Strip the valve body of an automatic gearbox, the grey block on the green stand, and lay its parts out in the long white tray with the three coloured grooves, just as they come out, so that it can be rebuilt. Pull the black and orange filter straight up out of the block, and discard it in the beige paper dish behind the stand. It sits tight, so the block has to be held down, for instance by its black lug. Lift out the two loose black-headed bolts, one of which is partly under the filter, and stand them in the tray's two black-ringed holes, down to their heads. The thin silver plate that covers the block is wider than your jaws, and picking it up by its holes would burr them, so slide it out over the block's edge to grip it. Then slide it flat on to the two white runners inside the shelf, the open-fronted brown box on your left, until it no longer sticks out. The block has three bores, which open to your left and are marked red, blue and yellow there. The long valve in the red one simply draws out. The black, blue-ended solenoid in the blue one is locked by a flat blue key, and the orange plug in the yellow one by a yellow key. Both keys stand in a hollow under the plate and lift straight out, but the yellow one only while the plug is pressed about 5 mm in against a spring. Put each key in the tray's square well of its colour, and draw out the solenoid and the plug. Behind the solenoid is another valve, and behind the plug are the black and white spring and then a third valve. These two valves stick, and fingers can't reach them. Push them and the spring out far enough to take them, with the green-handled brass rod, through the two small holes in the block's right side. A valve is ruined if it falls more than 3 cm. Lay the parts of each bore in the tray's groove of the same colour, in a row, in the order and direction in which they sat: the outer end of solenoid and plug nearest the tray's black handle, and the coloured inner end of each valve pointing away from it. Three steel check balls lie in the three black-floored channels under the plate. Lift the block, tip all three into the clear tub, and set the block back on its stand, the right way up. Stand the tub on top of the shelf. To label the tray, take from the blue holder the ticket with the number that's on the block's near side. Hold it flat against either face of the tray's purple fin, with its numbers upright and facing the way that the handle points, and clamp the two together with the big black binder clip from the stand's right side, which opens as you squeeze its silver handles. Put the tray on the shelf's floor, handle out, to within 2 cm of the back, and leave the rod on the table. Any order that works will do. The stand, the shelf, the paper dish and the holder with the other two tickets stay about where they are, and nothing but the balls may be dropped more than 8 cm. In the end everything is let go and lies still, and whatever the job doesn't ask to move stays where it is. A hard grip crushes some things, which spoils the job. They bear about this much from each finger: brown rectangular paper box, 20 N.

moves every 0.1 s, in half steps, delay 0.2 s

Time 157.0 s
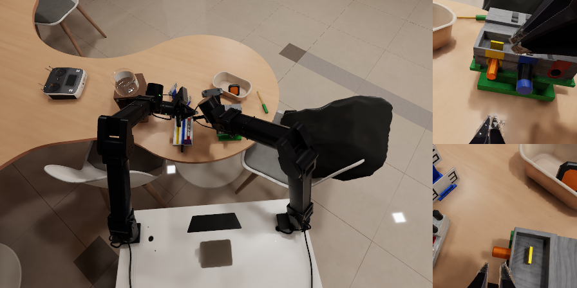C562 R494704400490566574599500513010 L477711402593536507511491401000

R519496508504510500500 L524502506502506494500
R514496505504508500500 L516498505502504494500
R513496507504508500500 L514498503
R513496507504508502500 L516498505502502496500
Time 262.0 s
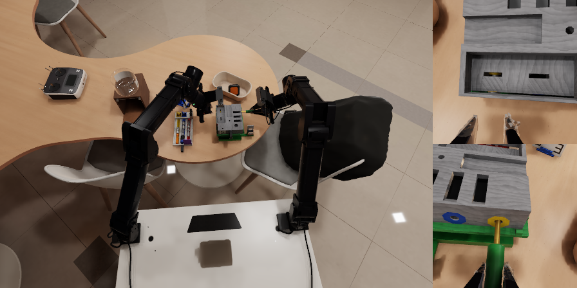C562 R531714405416554502498493600014 L490708403547587516503516401022

R490500501
R490500501
R490500501
R494500501
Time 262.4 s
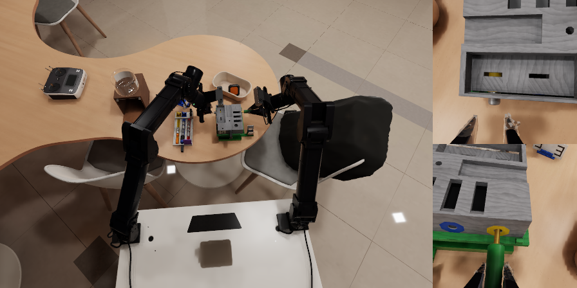C562 R529714405416554502498493600014 L490708403547587516503516401022

hold
hold
hold
hold
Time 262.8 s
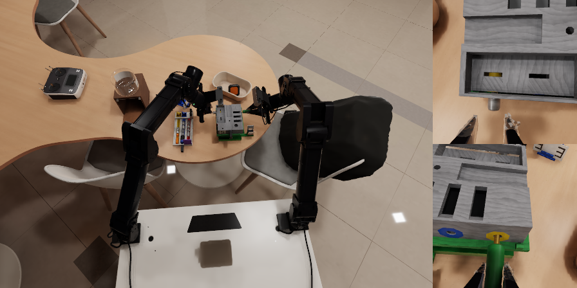C562 R528714405416554502498493600014 L490708403547587516503516401022

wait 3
L506510502
L512518503
L512518503
L512514503
L510514505
L510516505
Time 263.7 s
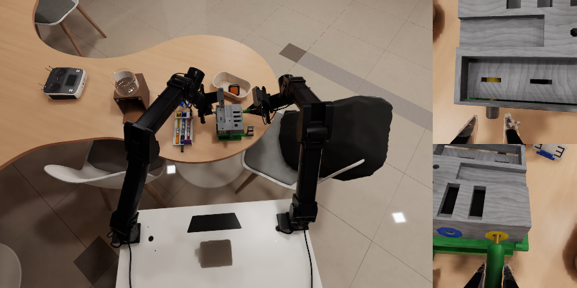C562 R528714405416554502498493600014 L491711403547587515502516401022

L508510503
L506508502
L508510505
L506510504
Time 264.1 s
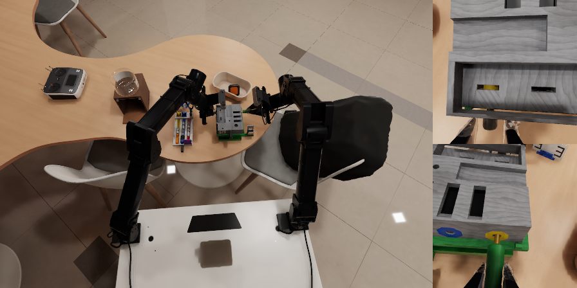C562 R528714405416554502498493600014 L493713404547587515502516401022

L504506502
hold
hold
hold
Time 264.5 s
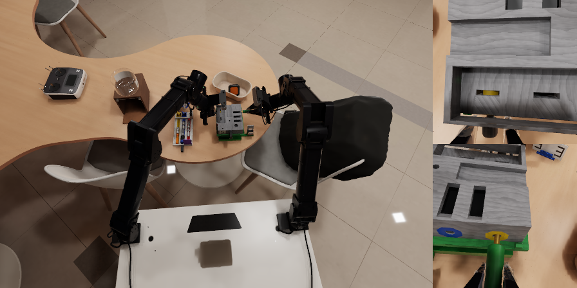C562 R528714405416554502498493600014 L493714404547587515502516401022

L500500502502498500495
L500500502502498500495
L500500502502498502494
L500494502502500500494
L500494500502500500494
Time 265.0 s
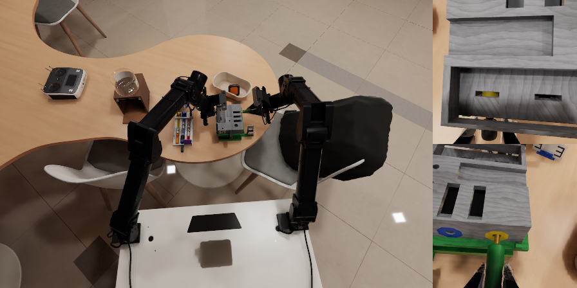C562 R528714405416554502498493600014 L493715404547587516503516401017

L498498500500500500495
L498498500500500500495
L498498500500500500495
L498498500500500500495
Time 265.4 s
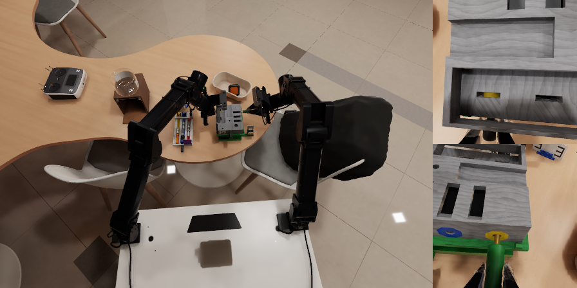C562 R528714405416554502498493600014 L493715404546587516503517401011

L500498500500500500507
hold
hold
hold
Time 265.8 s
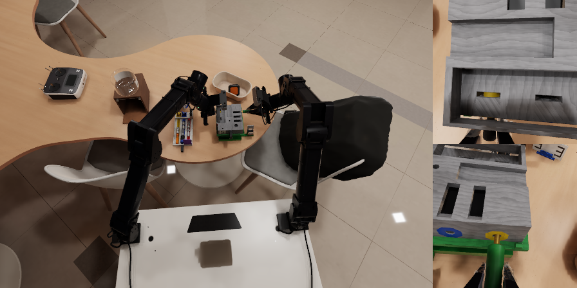C562 R528714405416554502498493600014 L493715404546587516503516401011

L492500499
L484500499
L480498498
L478500498
L488500499
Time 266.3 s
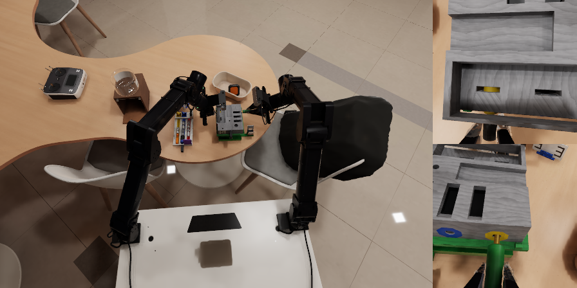C562 R528714405416554502498493600014 L491715404546587516504516401011

L492500499
L492500499
L490498499
L488500499
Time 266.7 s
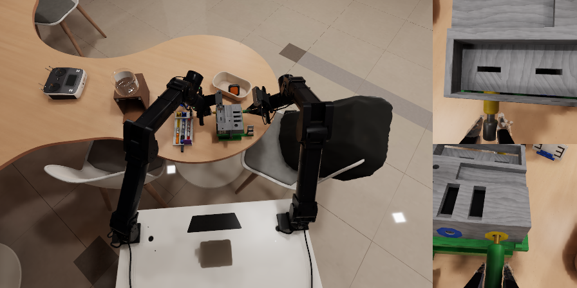C562 R528714405416554502498493600014 L488715404545588516503516401011

L488500499
L492500499
hold
hold
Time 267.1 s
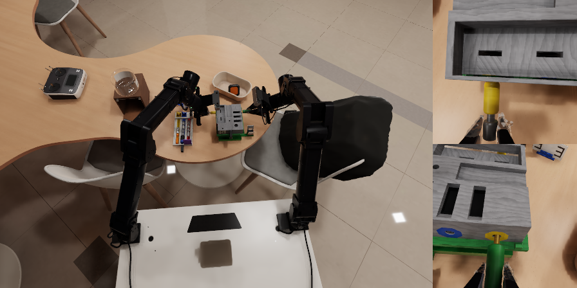C562 R528714405416554502498493600014 L485715404545588516504516401012

L504500498
L504500498
hold
hold
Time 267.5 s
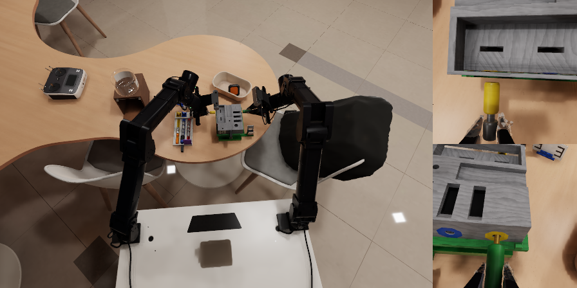C562 R528714405416554502498493600014 L486715404546587516503516401012

hold
hold
R512500501 L486482499
R522502500 L472464498500496500500
R528502500 L466460495498482498500
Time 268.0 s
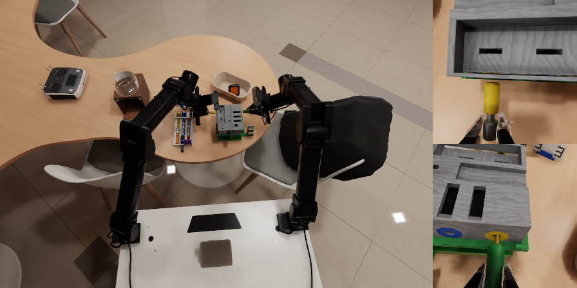C562 R528714405416554502498493600014 L485714403547587516503516401012

R530502501 L468466495496468498500
R528502500 L470486497494458498500
R526502500 L470498499494454498500
R528502500 L468502501496452496500
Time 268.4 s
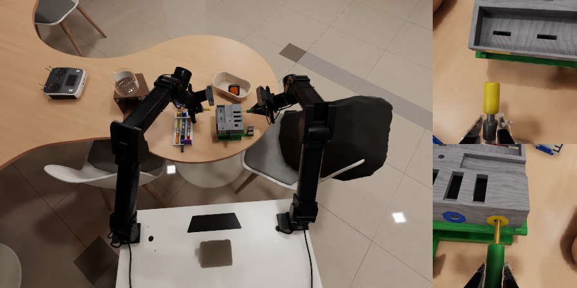C562 R534714405417555502498493600014 L479707402545586522521514403012

R528502498 L468500503498452496500
R528502498 L467498507498450496500
R526502498 L465500507496450496500
R526504498 L465500505496452498500
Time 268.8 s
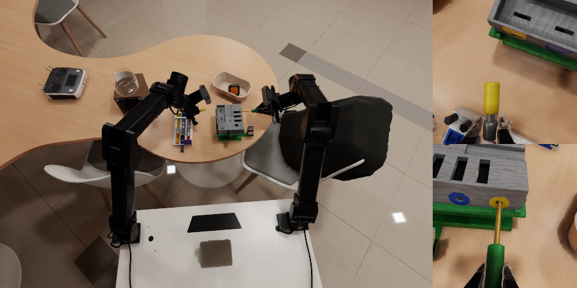C562 R540714406417555502498492600014 L474707401540586532546511412012

R528504498 L464500503496452498500
R528502498 L464502503496450498500
R526502498 L464502503496450496500
R534502499 L464506503498450496500
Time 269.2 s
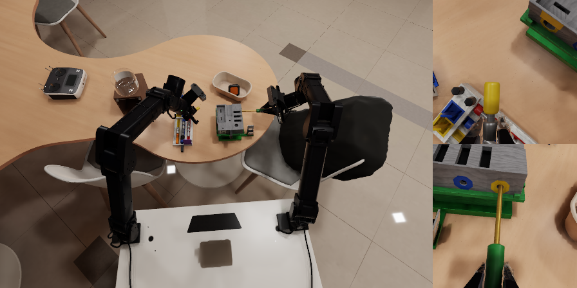C562 R545714406416555502498492600014 L469707400533586538566508426012

R542502500 L464510501498450496500
R552490498 L464516503498450498500
R556480497 L466520503496452498500
R532480501498514502490 L464526503498452498500
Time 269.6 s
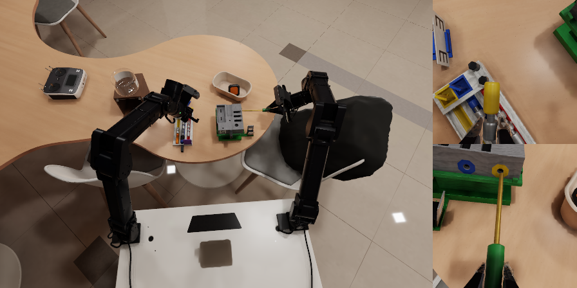C562 R553713407416554503498491600014 L464709399524587544585504447012

R508484503496526502490 L464532501498450498500
R495480516498534502490 L462534501498450498500
R490474525500536504490 L462534501498450496500
R490478525498538506490 L466534501498456498500
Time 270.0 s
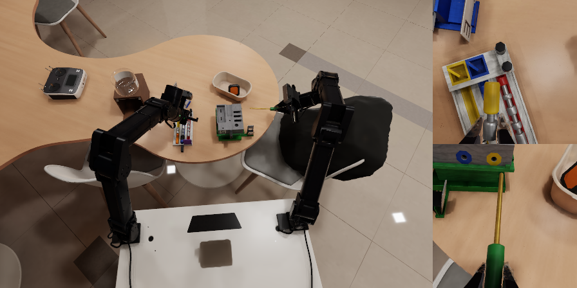C562 R557710407418556513511493599013 L458715398513588546596501472012

R490480525498538506490 L470530503500460498500
R490480525500538504490 L474526504500468500500
R494482526500538504490 L478524502498476502500
R496488528498540502490 L484516503500484504500
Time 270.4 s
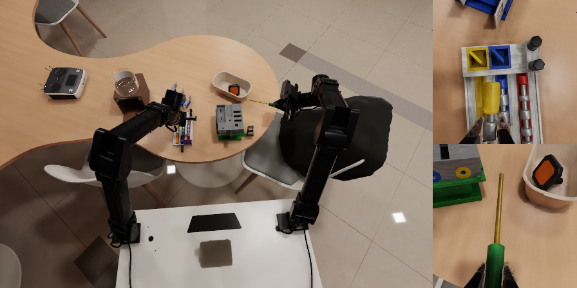C562 R555707409422555530534496594014 L454719397505588547600497494012

R498490528498540502490 L488510503500490504500
R496492528498538500490 L490508503500494504500
R498492526500538500490 L490508503500496504500
R498494526500538500490 L492508503500496504500
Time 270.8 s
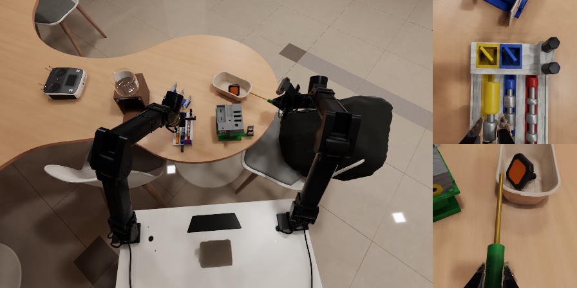C562 R554706413431556546555498584014 L453720397503588547600497499012

R498492526500540500490 L492508503500496504500
R498492526502540500490 L492506503
R500492526502540500490 L494502503
R500492528502540502490 L498500502
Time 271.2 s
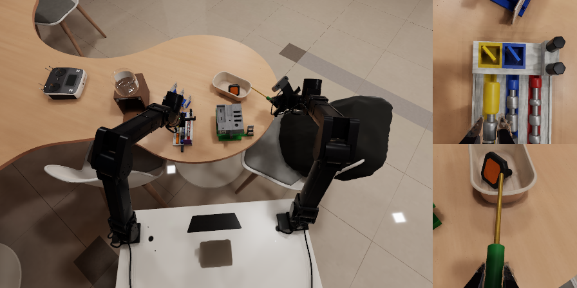C562 R553706415445558561575500567014 L452721397502589546600498500012

R502492526502540502490
R500492526502540500490
R502490524502540500490
R500490524502540500490
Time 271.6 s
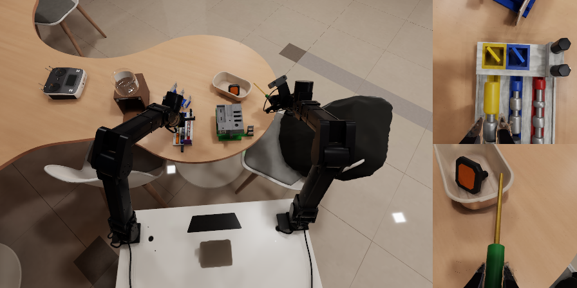C562 R552706418459559570587501550014 L452721397501588547600499500012

R502492524502540500490
R504522520502532500490
R505548516504522500490
R507552515504514498490
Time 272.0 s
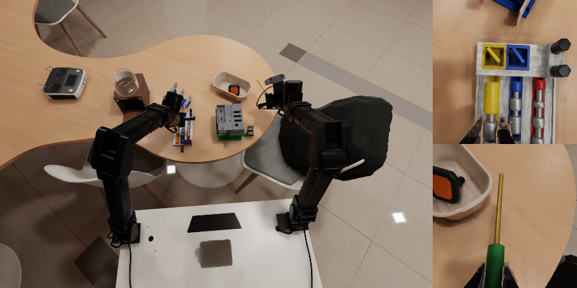C562 R551707421475560576595502531014 L452721397501588547600499500012

R505544512504508498490
R503530514508506499490
R503528512506504499490
R503524510506502499490
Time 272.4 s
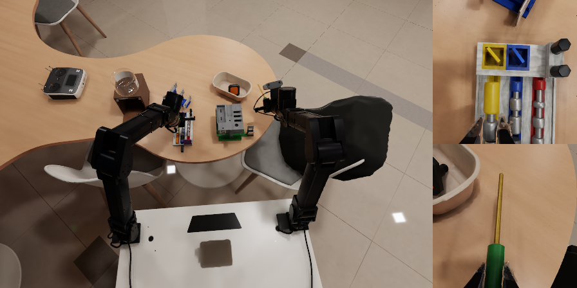C562 R552717421479561577597502525014 L452721397501588547600499501012

R503516510506502499490
R503512510
R503512510
R503512508
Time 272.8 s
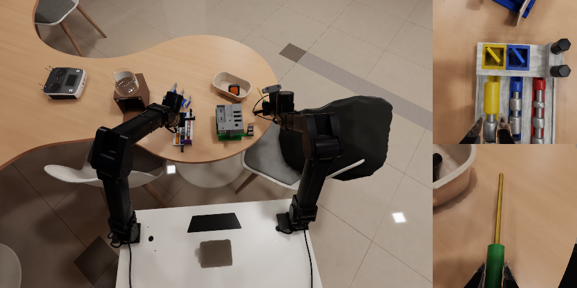C562 R551722421479560577597502525014 L452721397501588547600499501012

R503512508
R503512508
R503508508
R503504506
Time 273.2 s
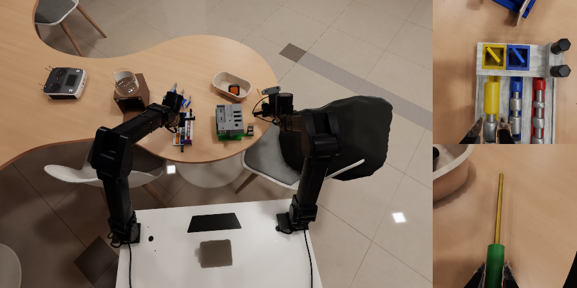C562 R551725421479560577597502525014 L452721397501588547600499501012

R503498508
R503498508
R503498508
R503498508
